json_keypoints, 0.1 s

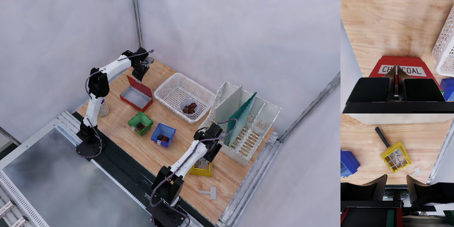R 287 -306 163, 34 0 -94, -1 -100 0, 59. L 482 327 127, 35 8 -93, 7 -100 -6, 0. Camera -169 -454 1235, 43 35 -84, 63 -78 0
{"right": {"points": [247.2, -305.2, 275.9, 287.6, -266.3, 162.7, 287.2, -345.0, 162.9]}, "left": {"points": [440.3, 317.2, 239.2, 483.1, 316.6, 126.6, 481.6, 336.6, 127.8]}}

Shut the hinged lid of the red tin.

{"right": {"points": [247.4, -305.3, 275.7, 287.9, -266.4, 162.5, 287.5, -345.4, 162.8]}, "left": {"points": [418.1, 309.9, 269.5, 473.7, 302.4, 162.9, 472.7, 322.4, 162.9]}}
